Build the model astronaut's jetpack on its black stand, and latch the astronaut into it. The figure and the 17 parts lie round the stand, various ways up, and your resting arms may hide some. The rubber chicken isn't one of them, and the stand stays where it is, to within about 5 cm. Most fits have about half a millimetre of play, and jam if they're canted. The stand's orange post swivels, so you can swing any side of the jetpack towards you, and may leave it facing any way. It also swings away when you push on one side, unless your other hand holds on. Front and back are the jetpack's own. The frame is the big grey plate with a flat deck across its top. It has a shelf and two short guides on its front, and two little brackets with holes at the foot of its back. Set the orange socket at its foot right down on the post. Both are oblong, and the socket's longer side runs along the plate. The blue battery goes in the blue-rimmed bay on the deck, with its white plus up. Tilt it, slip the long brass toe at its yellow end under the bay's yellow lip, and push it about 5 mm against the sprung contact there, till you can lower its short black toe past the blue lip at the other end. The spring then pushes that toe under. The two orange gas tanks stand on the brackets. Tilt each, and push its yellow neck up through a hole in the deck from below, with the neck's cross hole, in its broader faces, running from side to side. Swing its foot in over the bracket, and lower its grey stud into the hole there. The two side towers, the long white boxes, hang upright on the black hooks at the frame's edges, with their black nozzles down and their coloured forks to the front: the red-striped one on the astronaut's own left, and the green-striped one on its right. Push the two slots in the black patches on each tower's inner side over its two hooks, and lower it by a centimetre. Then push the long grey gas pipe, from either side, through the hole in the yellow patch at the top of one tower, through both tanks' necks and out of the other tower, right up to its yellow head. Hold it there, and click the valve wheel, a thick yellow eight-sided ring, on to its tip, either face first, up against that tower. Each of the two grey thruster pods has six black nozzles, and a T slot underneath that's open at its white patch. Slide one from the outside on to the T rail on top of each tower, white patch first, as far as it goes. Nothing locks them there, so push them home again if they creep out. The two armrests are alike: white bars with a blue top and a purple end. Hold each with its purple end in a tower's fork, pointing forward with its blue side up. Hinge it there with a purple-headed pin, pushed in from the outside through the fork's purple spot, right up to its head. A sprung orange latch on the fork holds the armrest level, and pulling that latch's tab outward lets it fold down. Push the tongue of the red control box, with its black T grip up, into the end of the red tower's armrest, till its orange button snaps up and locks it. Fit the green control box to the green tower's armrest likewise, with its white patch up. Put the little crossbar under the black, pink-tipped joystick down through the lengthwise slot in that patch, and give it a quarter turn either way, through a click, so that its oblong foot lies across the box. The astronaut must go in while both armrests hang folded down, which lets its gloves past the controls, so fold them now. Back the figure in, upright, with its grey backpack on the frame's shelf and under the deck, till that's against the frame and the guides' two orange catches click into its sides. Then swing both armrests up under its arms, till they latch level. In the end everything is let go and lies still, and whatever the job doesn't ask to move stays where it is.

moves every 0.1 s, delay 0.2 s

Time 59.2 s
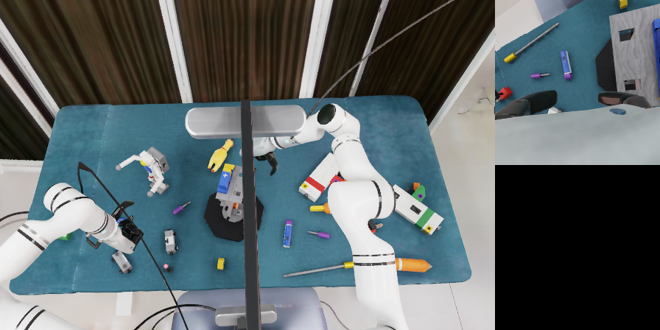C560 R512750384512590457410528534045e554670326 L422750355520541589485591461047e386675284

R519513497499502507507
R523515498501502511507
R533521498500504512505
R530520497503504514507
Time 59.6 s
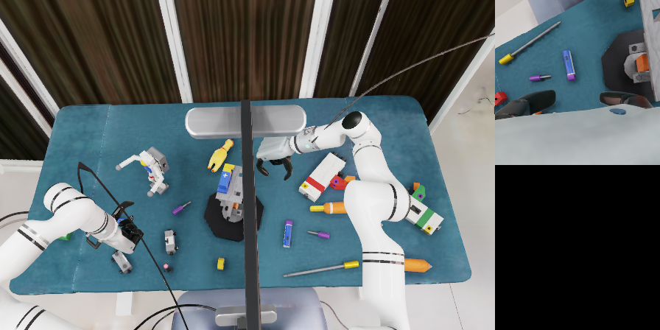C560 R522756384502589455409520535049e564676327 L422750355520541589485591461047e386675284

R529521496506504515507
R521514496503504511505
R521514497506505511500
R524517498511506513500
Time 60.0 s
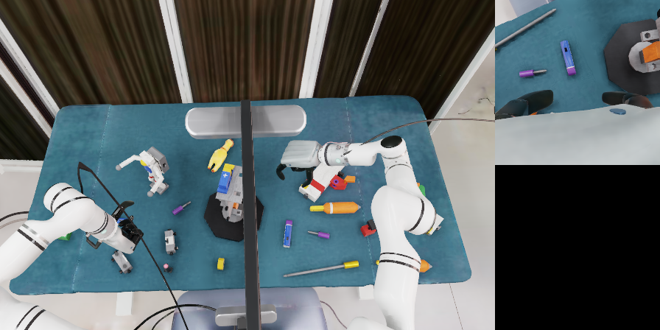C560 R534764383485590460408502540053e578686325 L422750355520541589485591461047e386675284

R520515496504506508500
R516512497505508505500
R518512500511511504500
R528519496509517502500
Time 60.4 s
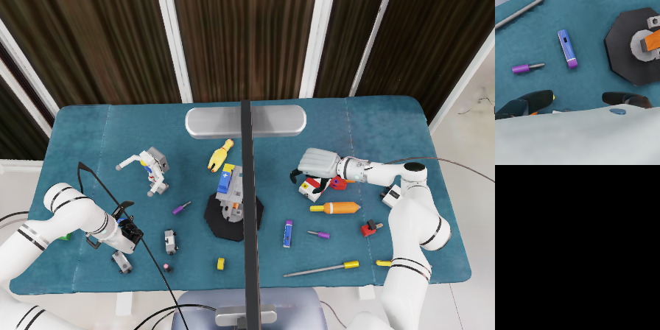C560 R542770383471591471412486545053e589693321 L422750355520541589485591461047e386675284

R526517498509518500500
R524514499507519498500
R523514498505519496500
R521514498503519495500
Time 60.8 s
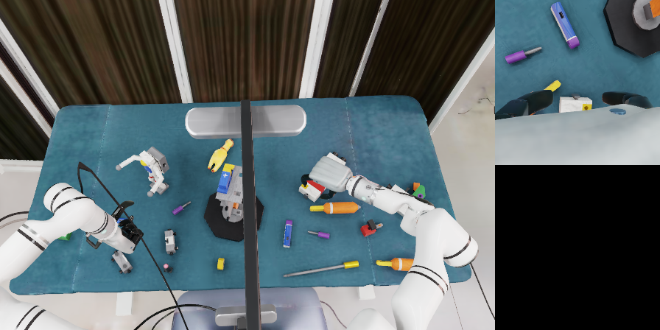C560 R551777382467594493422477559054e599693313 L422750355520541589485591461048e386675284

R519514498501519494500
R517513498500519493500
R516513498499519493500
R513514497497519495500
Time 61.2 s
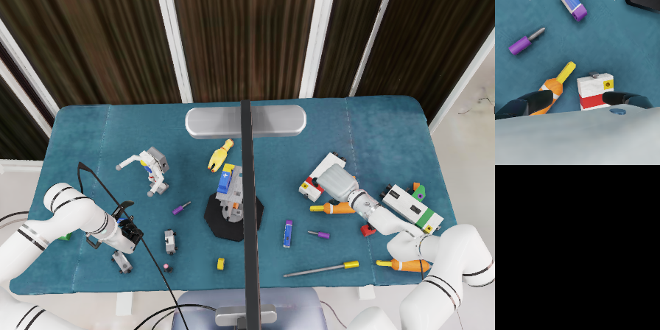C560 R559783383478597507436480575054e607695305 L422750355520541589485591461048e386675284

R511514497497518495500
R509513498498518493500
R508514498498518492500
R507515498497517492500
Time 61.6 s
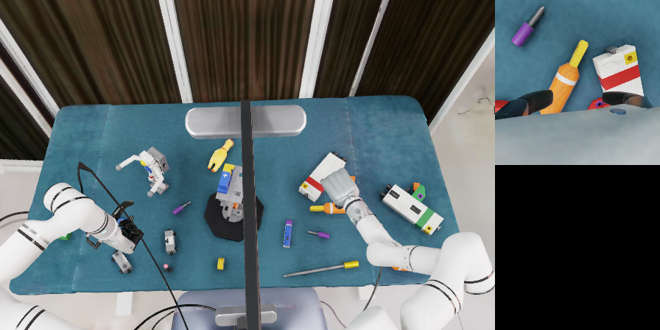C560 R565788382494599511454488588054e607699304 L422750355520541589485591461048e386675284

R507514498497517491500
R502508499499510495500
R501508499499508496500
R507508500499510493500
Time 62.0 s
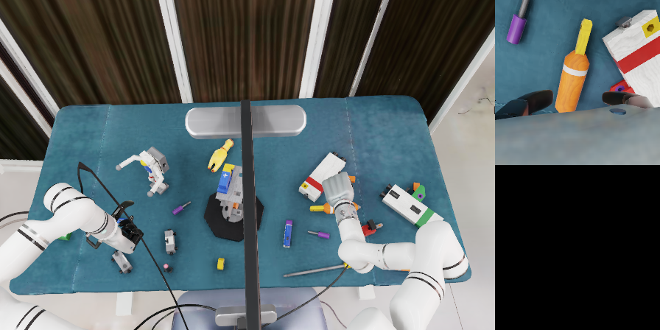C560 R569793382508599508474495596054e598705312 L422750355520541589485591461048e386675284

R502509499498510494500
R499505500499506497500
R500504501500505498500
R503505501500506496500
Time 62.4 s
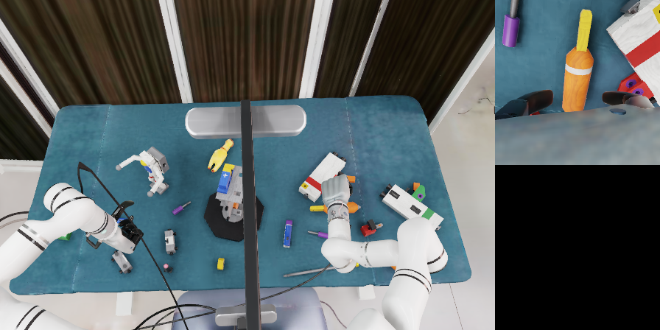C560 R570796381517598505486498599054e591710315 L422750355520541589485591461048e386675284

R502507500499507495500
R500507500499507495500
R500505500499506497500
R499502500
